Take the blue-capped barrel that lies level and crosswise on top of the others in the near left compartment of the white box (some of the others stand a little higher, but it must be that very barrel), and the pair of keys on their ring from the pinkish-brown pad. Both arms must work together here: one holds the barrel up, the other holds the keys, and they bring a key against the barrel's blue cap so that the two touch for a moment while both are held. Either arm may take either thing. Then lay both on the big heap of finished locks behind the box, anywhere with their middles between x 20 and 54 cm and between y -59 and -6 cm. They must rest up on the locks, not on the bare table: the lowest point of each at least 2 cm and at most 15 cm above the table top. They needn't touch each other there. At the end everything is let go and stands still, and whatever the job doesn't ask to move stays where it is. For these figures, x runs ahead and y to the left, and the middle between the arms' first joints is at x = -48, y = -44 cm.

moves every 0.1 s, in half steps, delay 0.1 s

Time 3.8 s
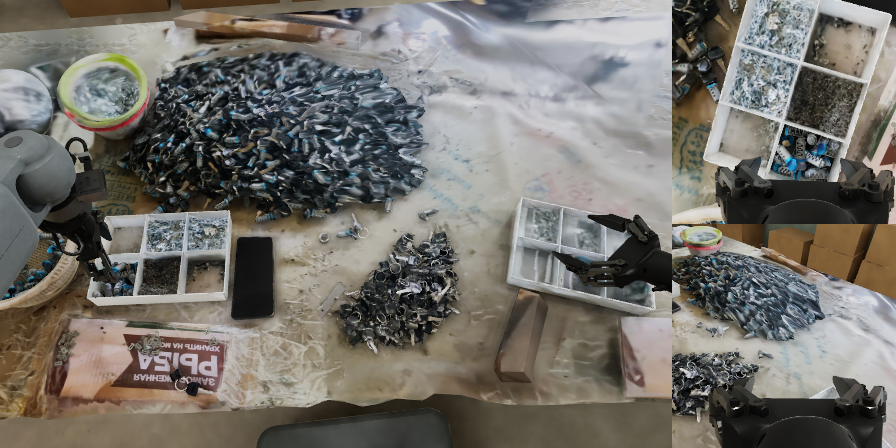C562 R589680343450558565573487567090e655630206 L397710342499600500533500406090e388614258

R323544551501472498500e516480673
R311550535501474498500e501488677
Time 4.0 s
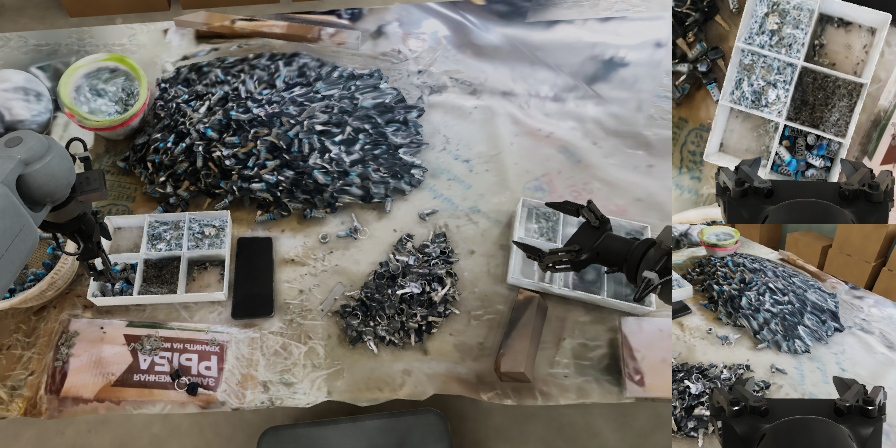C562 R574683350446557562567485573090e657628221 L397710342499600500533500406090e388614258

R300556515500474500500e482496678
R290560493497472503500e463506679
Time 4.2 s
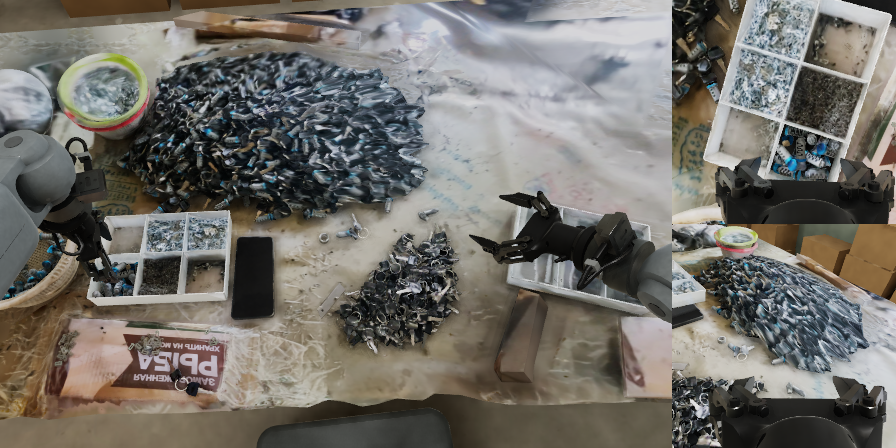C562 R557688354442557558562484577090e657627238 L397710342499600500533500406090e388614258

R287560474497474503500e445510676
R287556459499476504500e428518669
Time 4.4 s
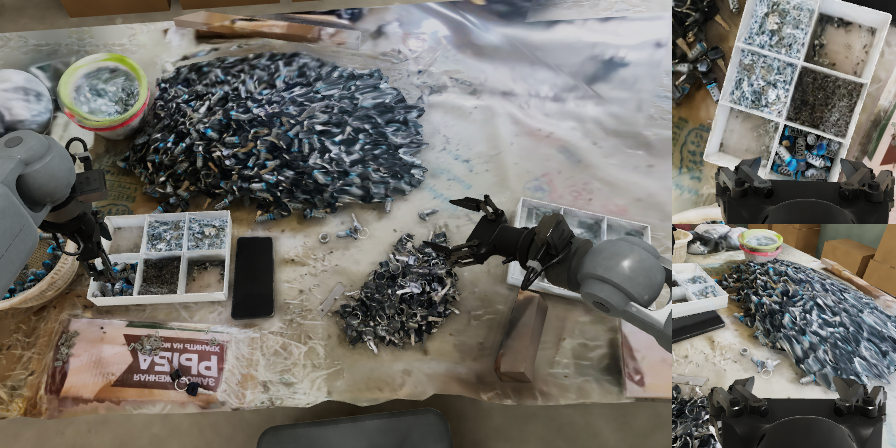C562 R537693354437556554556485581090e653628255 L397710342499600500533500406090e388614258

R288562432494474505500e413526658
R296560414493476504500e399534646
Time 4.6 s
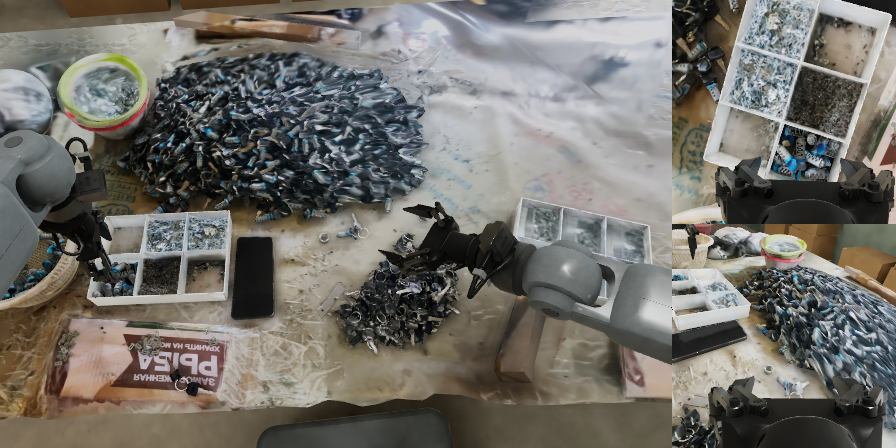C562 R517698350433555549551486585090e646629271 L397710342499600500533500406090e388614258

R306554402494478505500e387538632
R314550386494480507500e379542615
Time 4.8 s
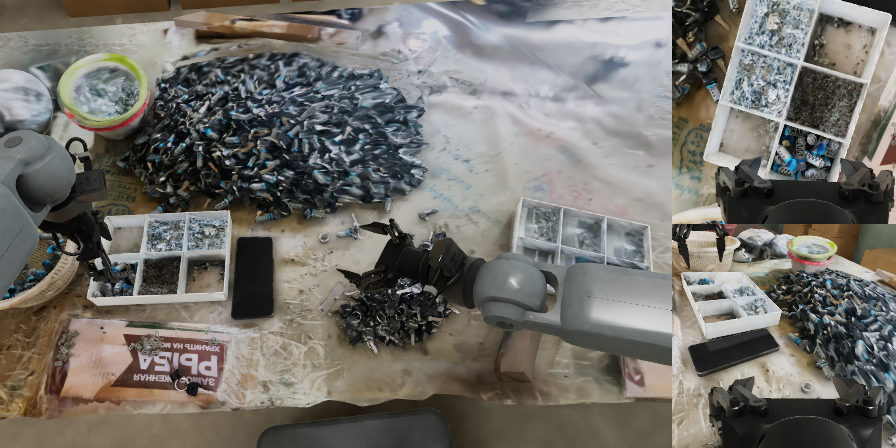C562 R499704343429555544545488588090e636633285 L397710342499600500533500406090e388614258

R330548374492480506500e374544599
R345540366493482504500e372544582
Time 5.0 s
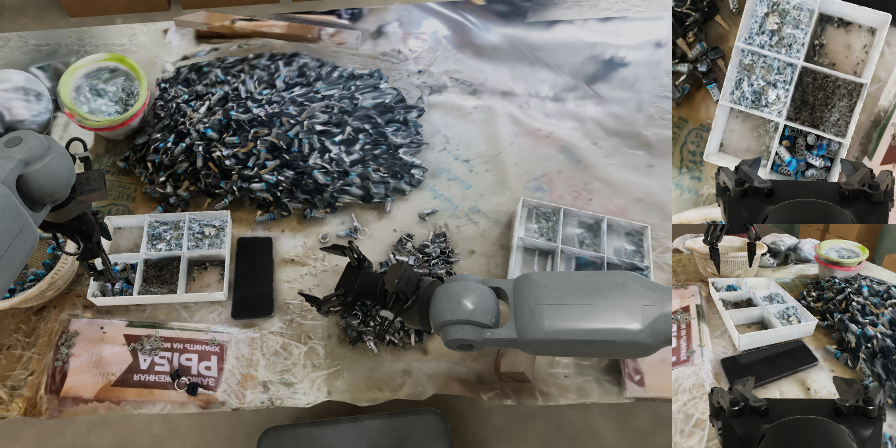C562 R482708333426554539541490591090e625637295 L397710342499600500533500406090e388614258

R361532368493484504500e372544567
R374526366493484504500e377542552
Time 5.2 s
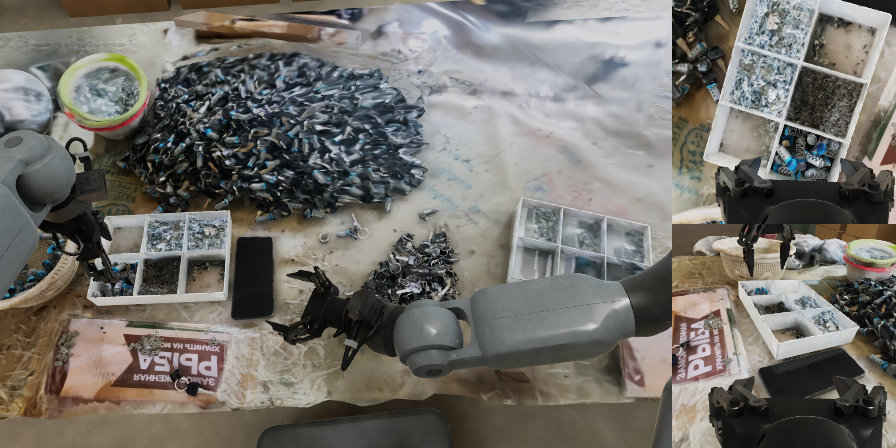C562 R468711322423554535537493593090e613641303 L397710342499600500533500406090e388614258

R396522372493486504500e385538537
R410516378493488504500e394534528
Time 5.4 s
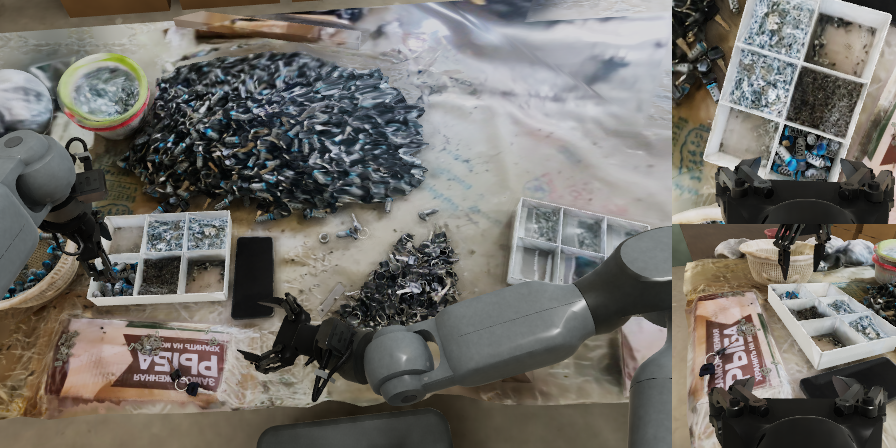C562 R457714310421553530533495594090e601644307 L397710342499600500533500406090e388614258

R425512391495490503500e405530518
R440506406496492501500e418526512
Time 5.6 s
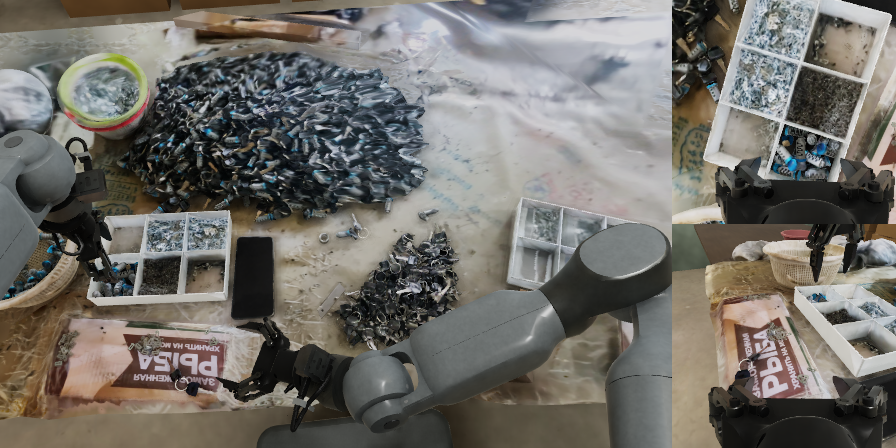C562 R449715299420553527530497595090e592647310 L397710342499600500533500406090e388614258

R454504422496492501500e436520506
R467502442498494501500e453514503
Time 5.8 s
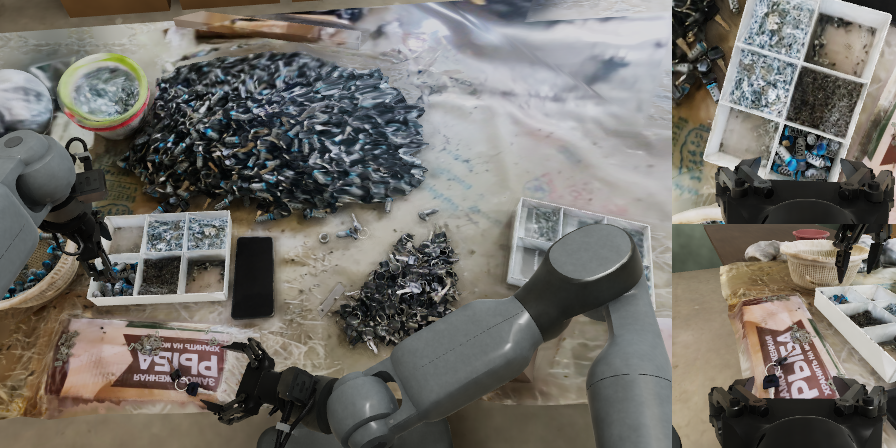C562 R444715291419553524528499596090e584650311 L397710342499600500533500406090e388614258

R481502465e470508502
R490502483e487504501
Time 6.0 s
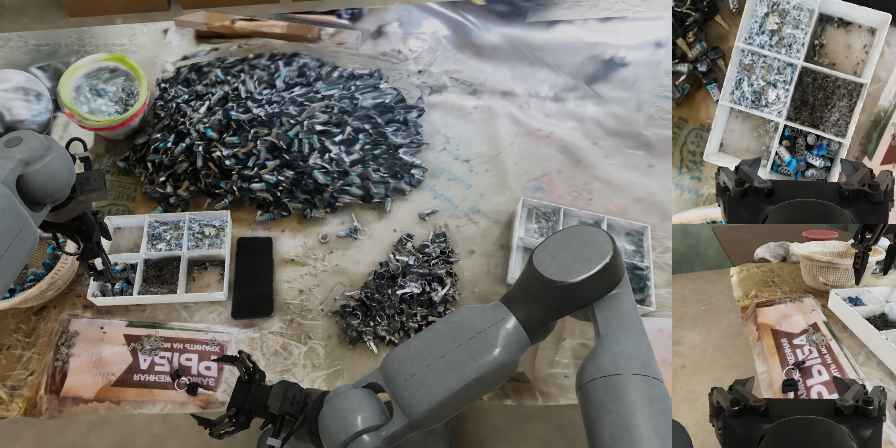C562 R441716286418553523527499596090e581651311 L397710342499600500533500406090e388614258

R497502495
hold
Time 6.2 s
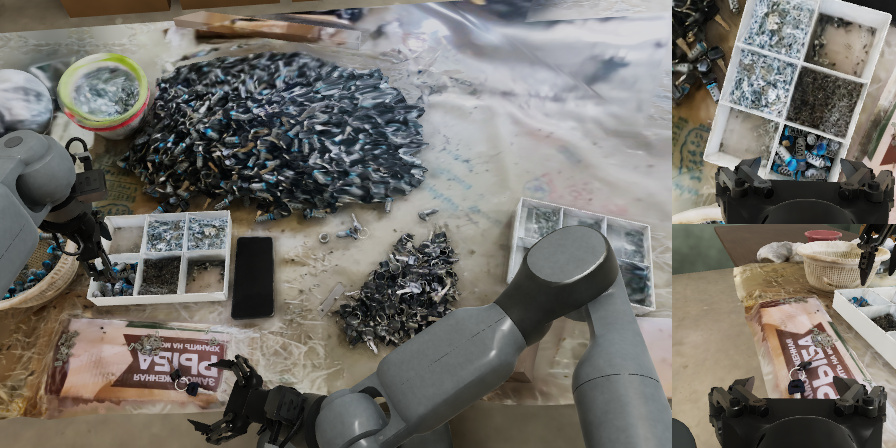C562 R440716285418553522526500597090e579651311 L397710342499600500533500406090e388614258

hold
hold
R495510503500500500460 L500512500500500500460
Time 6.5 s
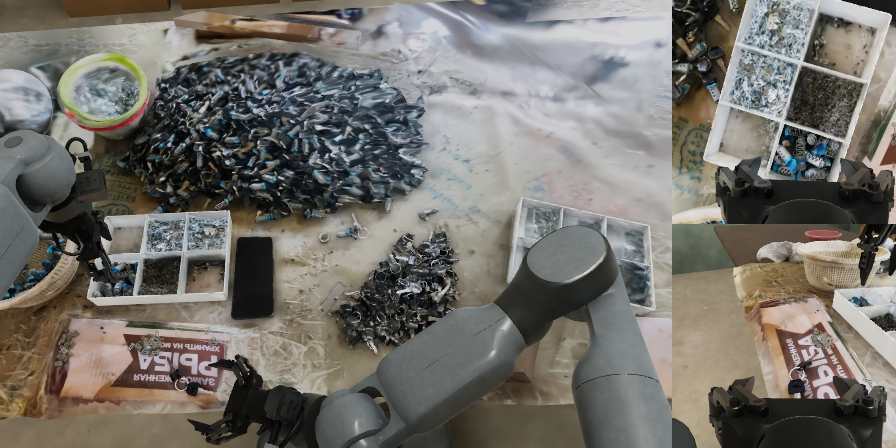C562 R440716285418553522526500597090e579651311 L397710342499600500533500406090e388614258

R490516505499500502460 L501522498500500500460
R493512502498500499463 L501518498500500500460
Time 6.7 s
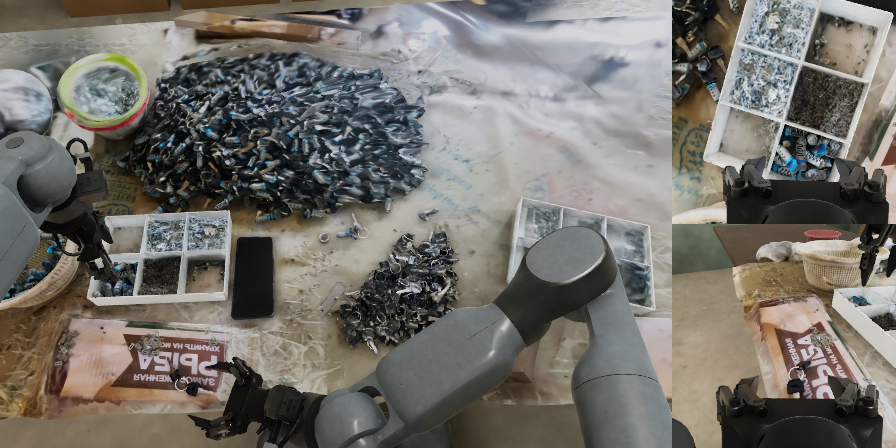C562 R440717286418553523526500596070e579652311 L397711342499600500533500406070e388615258

R494514500498500499482 L501516498501500498463
R491512504500498500492e505528491 L501520498501500498475e505492506
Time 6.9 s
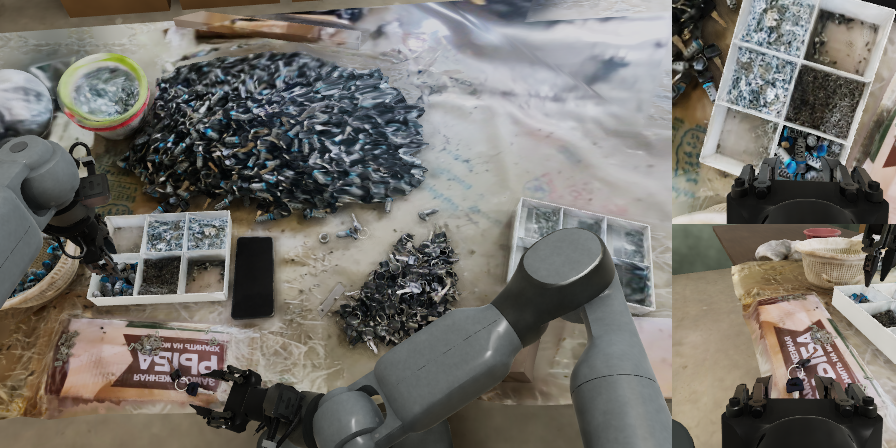C562 R439718286418553522527500596047e579653311 L397713342499600500533500406043e388615258

R493512504e508530488 L497520497500498500487e505488506
R496512507 L494516498
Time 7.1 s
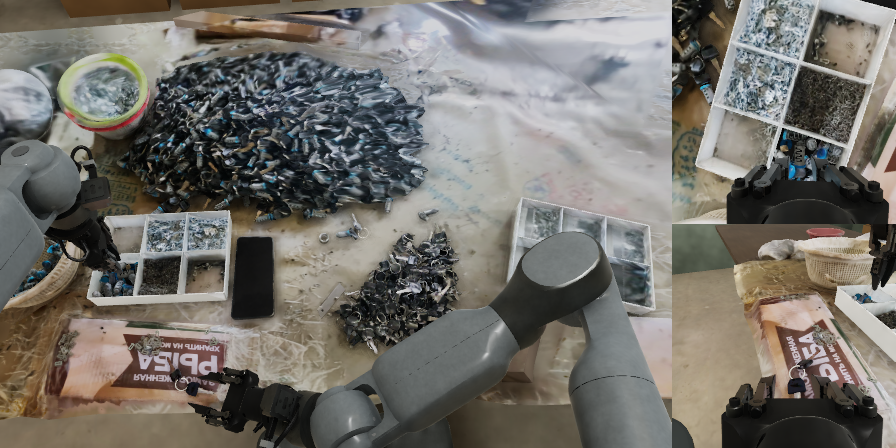C562 R438719286418553522525500597043e579655310 L397715342500600500534500406025e388615258

R494514507 L498514499
R494512507 L501516498
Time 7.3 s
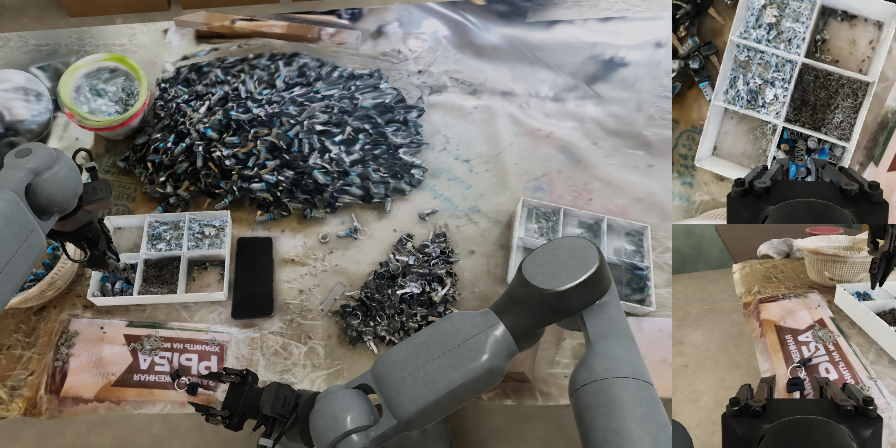C562 R438720287418553522526500597042e579656309 L397716342500600500534501406024e388615259

R494508500 L501514498
R494508498e505524489 L500512500
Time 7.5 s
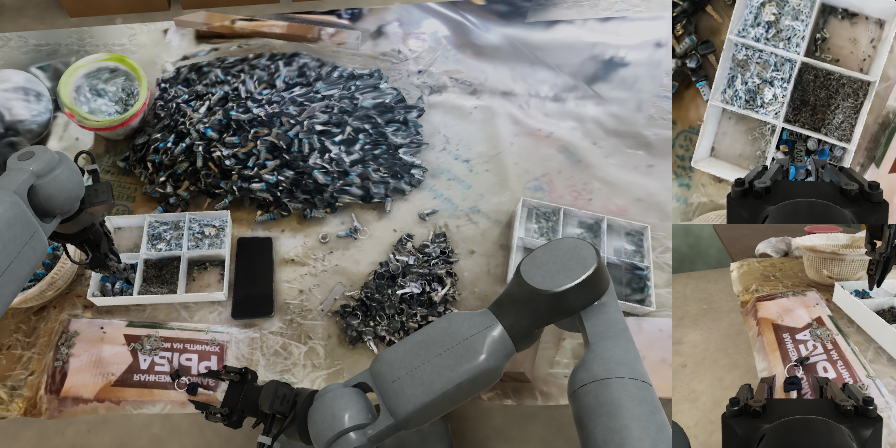C562 R437721288418553522526500597042e579657309 L397718342500600500534500406024e389615259

R494510498e508528488 L500512500
R498510501 L500512500e506492508
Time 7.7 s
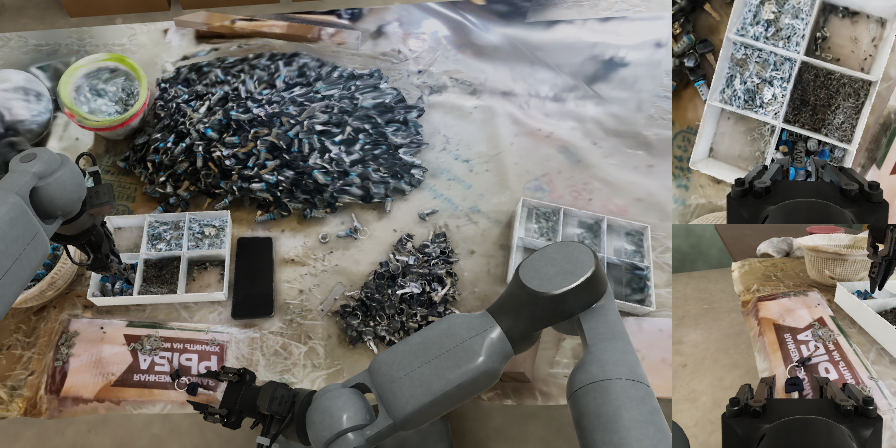C562 R436722287418553522525500597042e579659308 L397719342500600500534500406024e389615259

R498508506 L500512500e506490508
R498508506 L496508501
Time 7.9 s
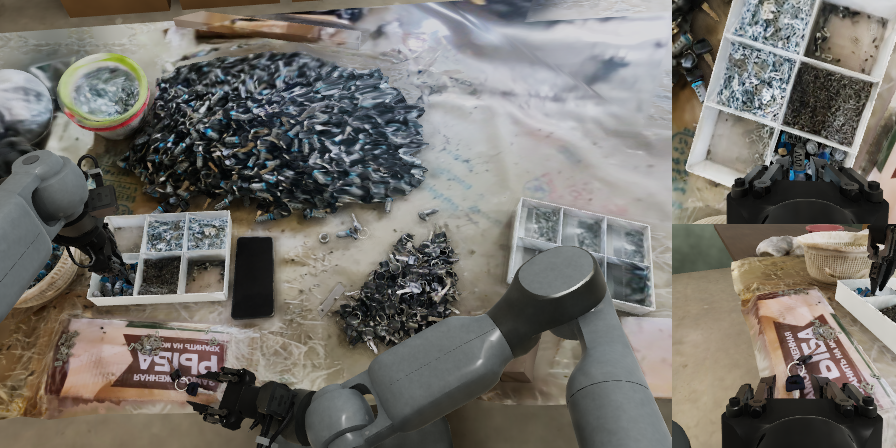C562 R436723287418553522526500597042e579660308 L397720342500600500534500406024e389615260

R497506503 L498506499
R498506499e505520489 L500508500
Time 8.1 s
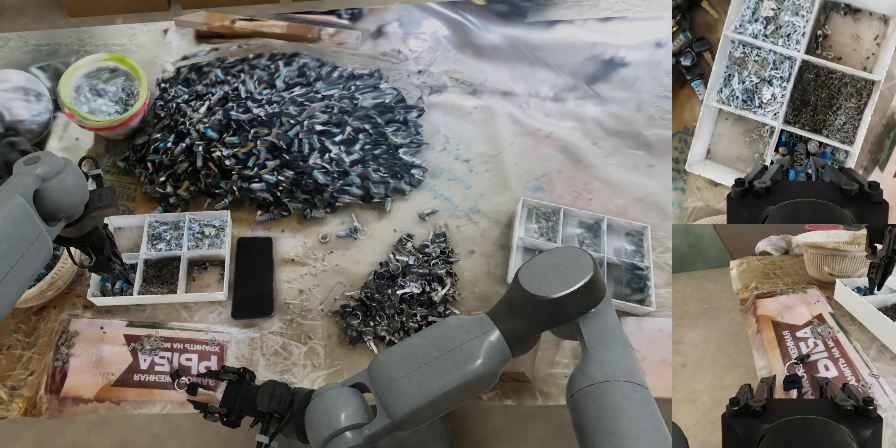C562 R436724288418553522526500597042e579661307 L397721342500600500534500406024e389614260

R497506497e506524487 L500510500
R498510499 L500512500
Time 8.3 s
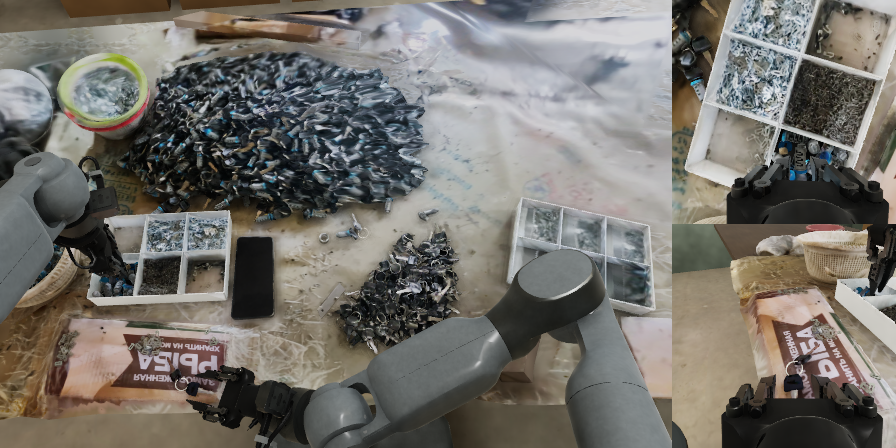C562 R435724288418553522525500597042e579662307 L397722342499600500534500406024e389615261

R499510504 L500510500
R497508503 L500510500
